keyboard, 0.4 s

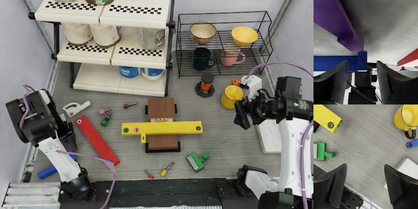R 303 730 409, -40 74 54, 81 0 59, 66. L -384 929 362, 22 90 -38, 87 0 50, 48. Camera 953, -1 85 53, 100 1 0

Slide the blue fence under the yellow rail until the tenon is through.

L> d1 x5
